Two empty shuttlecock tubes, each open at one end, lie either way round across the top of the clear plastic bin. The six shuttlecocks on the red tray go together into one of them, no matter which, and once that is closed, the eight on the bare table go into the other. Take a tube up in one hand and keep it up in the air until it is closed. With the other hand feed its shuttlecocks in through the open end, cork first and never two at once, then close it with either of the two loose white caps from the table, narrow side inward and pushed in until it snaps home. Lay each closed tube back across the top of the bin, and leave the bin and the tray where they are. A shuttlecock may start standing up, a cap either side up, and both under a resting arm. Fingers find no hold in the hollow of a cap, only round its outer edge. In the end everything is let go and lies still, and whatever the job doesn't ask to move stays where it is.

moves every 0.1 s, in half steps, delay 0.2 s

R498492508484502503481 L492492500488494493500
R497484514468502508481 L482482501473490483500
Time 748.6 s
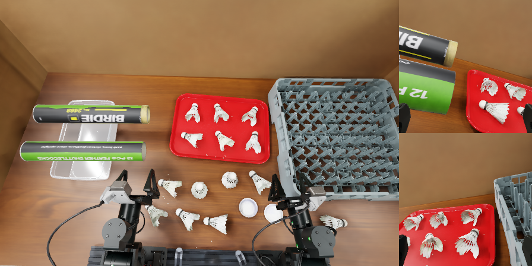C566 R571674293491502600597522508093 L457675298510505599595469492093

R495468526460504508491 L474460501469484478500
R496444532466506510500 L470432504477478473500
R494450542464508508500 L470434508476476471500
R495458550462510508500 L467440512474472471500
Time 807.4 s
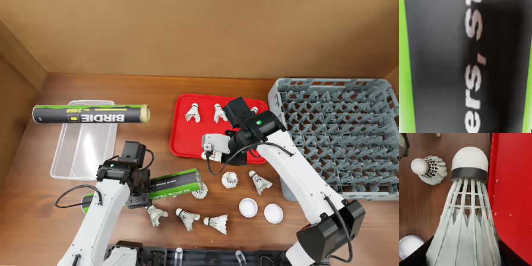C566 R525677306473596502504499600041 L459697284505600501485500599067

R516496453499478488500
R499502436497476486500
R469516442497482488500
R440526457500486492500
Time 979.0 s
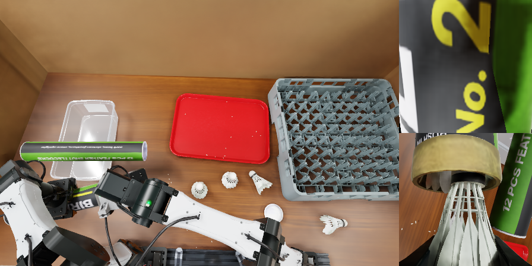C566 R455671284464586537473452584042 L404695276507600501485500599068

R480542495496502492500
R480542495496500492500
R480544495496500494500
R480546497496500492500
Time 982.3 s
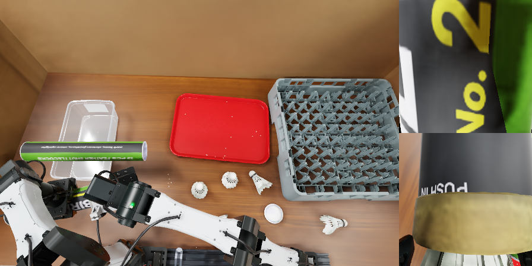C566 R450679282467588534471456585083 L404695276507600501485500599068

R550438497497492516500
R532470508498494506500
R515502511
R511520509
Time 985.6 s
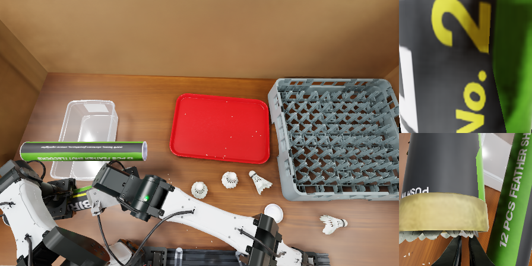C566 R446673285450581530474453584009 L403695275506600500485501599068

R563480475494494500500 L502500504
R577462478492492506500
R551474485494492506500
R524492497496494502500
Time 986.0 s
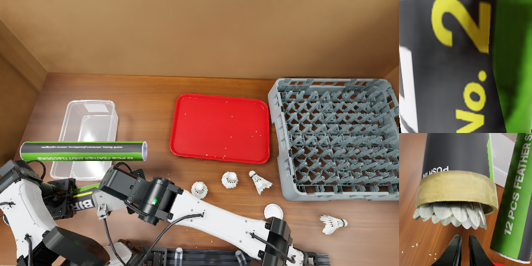C566 R453670282449581528473454585009 L403695276507600501485500599068

R504514494496496498500
R500528494496496494500
R498526496498498494500
R498522496
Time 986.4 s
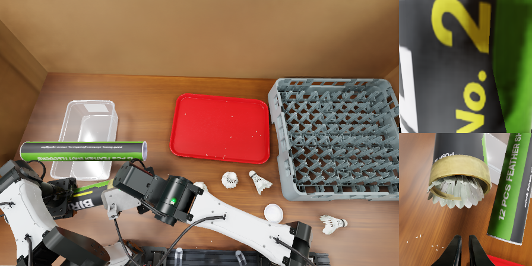C566 R458665281445579526474454585009 L404695276507600502485500599068

R498522498
R498520498
R496516498
R496514498
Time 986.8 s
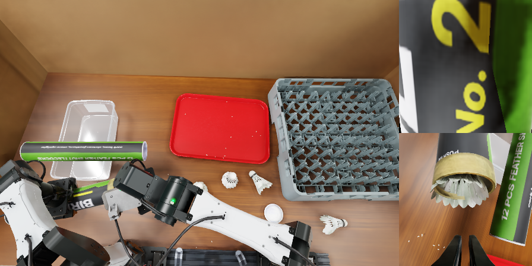C566 R458666281446580526473454585009 L404695276507600502485500599068

R496514500
R496514500
R498510500
R500506500
R500500500
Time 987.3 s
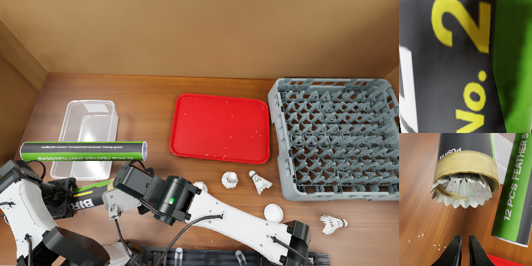C566 R458667281447581525472455585009 L404695276507600502485500599068

hold
R520502507494514502540
R541506512488528505540
R559502515482540507526
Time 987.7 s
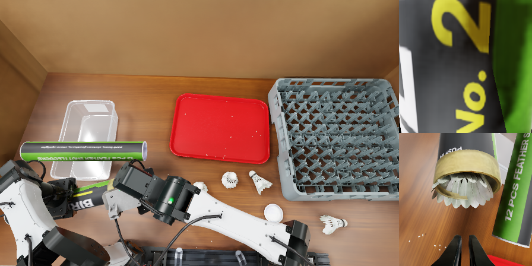C566 R458668281447581525472455585019 L404695276507600501485500599068

R569476522485550515508
R569456526487554521500
R571460522487554521500
R571472520485554521500
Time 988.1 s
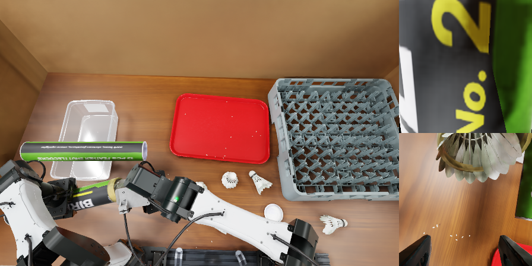C566 R467675282453584526488465593056 L404695276507600501485500599068

R573482518485556519500
R573484516485556519500
R573484516487556519500
R575486514487556519500
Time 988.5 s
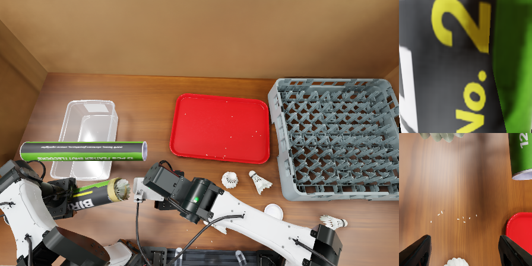C566 R476677283455584530510472595056 L404695276507600501485500599068

R575488514489556521500
R573490512489556521500
R575494510489558521500
R575496508489558521500
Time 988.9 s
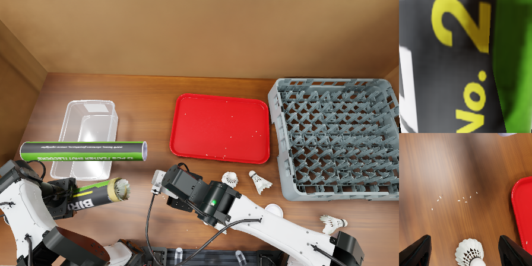C566 R488680284459585534538482591056 L404695276507600501485500599068

R575500508489558521500
R575502508491556520500
R570502506493554520500
R550494505495542516500
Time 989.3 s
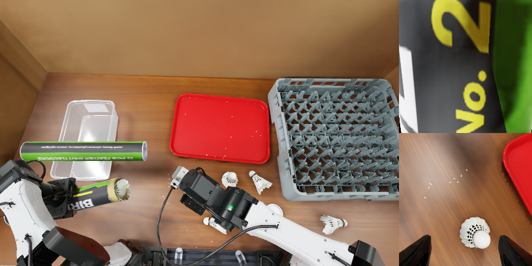C566 R498684283463585537558490581056 L404695276507600501485500599068

R532500508499530514500
R521506511503522512500
R520514507502518508500
R518508507502516506500
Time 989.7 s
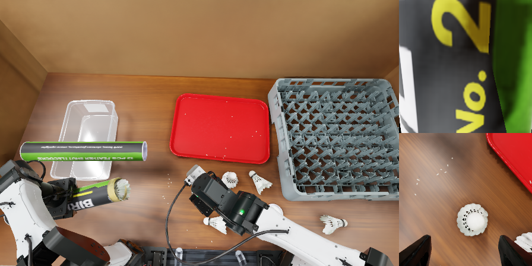C566 R504689283464584540572497570056 L404695276507600501485500599068

R514500509504514508500
R513496511504512508500
R513496509504510506500
R513494509504510506500
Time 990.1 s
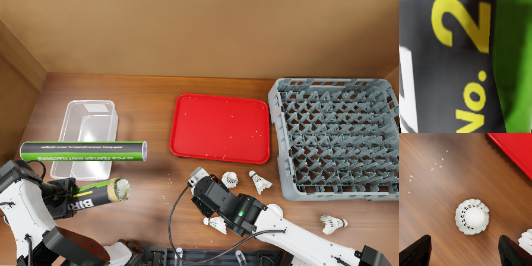C566 R505693283465585540574498567056 L404695276507600501485500599068

R513496509504510506500
R513494509504510506500
R511488509504510506500
R509482510504508506500
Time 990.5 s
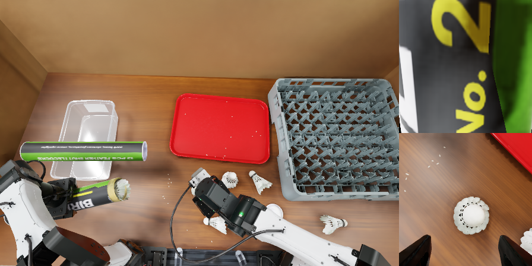C566 R506696283465585541575499566056 L404695276507600501485500599068

R507480512506508506500
R507480512506508506500
R507480510504508504500
R506482508504506504500
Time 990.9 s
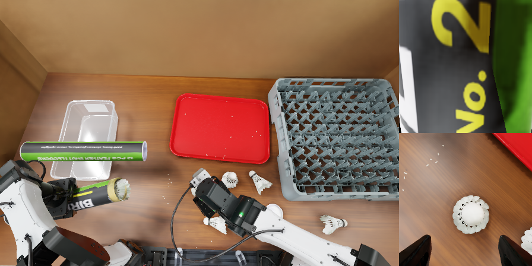C566 R506696283465584541575499566056 L404695276507600501485500599068

R504486506
R502492504
hold
hold
